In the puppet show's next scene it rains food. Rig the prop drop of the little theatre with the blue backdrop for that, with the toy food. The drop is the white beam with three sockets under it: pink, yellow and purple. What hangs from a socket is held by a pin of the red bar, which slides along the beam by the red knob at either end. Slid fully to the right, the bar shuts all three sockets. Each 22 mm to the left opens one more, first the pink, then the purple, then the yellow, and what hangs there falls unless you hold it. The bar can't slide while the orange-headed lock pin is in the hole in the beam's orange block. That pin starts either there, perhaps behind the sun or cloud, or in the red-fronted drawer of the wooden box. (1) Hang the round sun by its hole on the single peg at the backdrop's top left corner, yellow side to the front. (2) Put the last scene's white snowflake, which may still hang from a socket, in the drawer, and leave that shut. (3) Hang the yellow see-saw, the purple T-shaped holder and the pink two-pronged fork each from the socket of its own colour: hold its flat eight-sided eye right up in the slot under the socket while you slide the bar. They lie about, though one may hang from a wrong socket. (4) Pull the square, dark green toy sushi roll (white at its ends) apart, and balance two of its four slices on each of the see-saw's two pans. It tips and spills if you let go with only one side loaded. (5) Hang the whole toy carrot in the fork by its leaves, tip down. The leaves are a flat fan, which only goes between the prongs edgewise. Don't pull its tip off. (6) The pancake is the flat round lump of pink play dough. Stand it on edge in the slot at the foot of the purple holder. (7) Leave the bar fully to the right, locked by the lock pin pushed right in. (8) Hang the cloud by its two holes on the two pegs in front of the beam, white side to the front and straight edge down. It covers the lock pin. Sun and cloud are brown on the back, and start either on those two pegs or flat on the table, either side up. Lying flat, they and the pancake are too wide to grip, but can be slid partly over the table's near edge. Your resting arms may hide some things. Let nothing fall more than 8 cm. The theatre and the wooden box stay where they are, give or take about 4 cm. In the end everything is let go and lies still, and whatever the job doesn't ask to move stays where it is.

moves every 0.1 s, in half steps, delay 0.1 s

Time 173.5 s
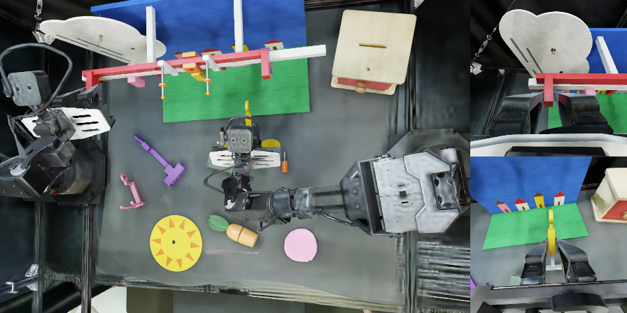C575 R459692280499553585600506498013 L394641289499563577400502497012

R449478551549496501490
R450464557549496503490
R453454562549498503490
R456444559549500503490
R460440555551500500490
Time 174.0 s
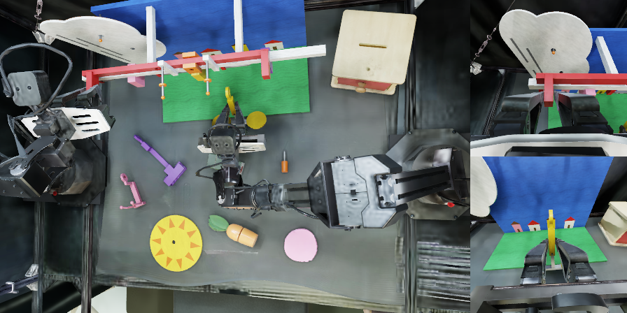C575 R449688291497521598600503502013 L394641289499563577400502497012

R466436543549500501490
R472436534547500501490
R481432520535500503490
R486424511527498505490
R491430504515498505490
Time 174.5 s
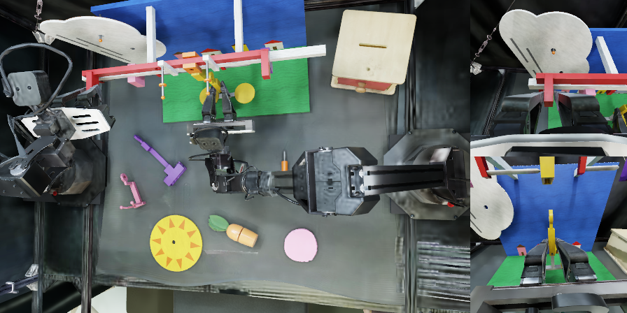C575 R444678300497490599600500503013 L394641289499563577400502497012

R496432501509500506490
R498450498503500507490
R498470500503500506490
R498484500
R498484500
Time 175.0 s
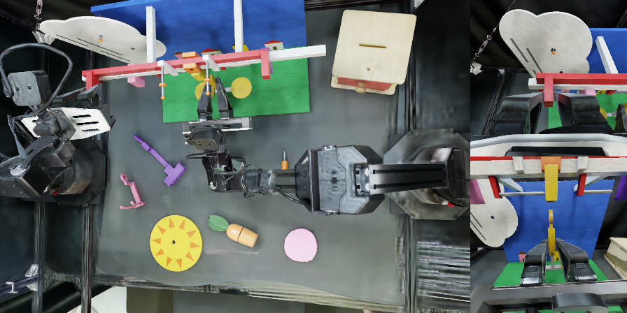C575 R443672300496485599600499504013 L394641289499563577400502497012

R498486500
R498486500
R498484500
R498486500
R498484500
R498486500
R500488498
R500492500
R500492500
R500492500
R500492500
R500492500
R500494500
R500496500
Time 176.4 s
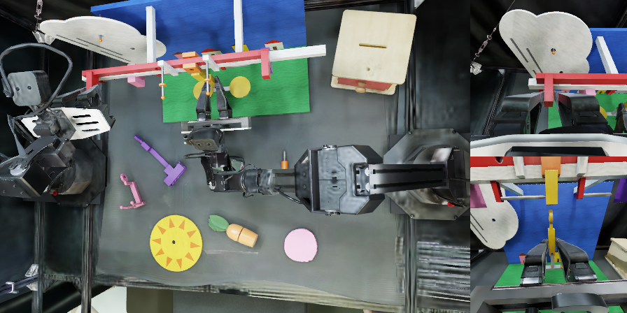C575 R443671300496484599600500504013 L394641289499563577400502497012

R500496500
R502496500
R502496500
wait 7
R500492500498500498490
R500482502496500501490
R500474502
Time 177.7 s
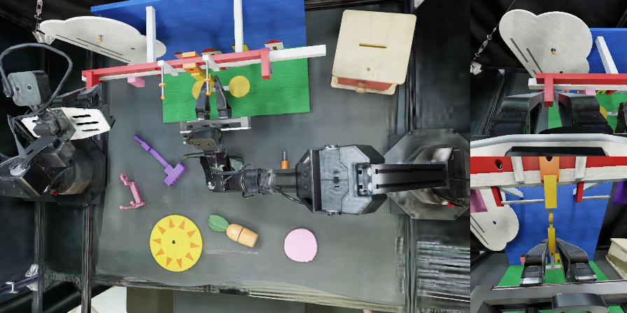C575 R443669300496484599600501504013 L394641289499563577400502497012

R500472502
R500470502
R498462502
R499458504
R498468502
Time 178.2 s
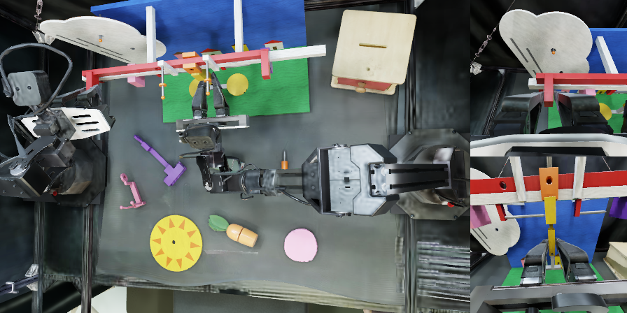C575 R443663300496486599600501504013 L394641289499563577400502497012

R498476502
R496476503
R496482503
R498488502
R498494502
R496498503
R496500503
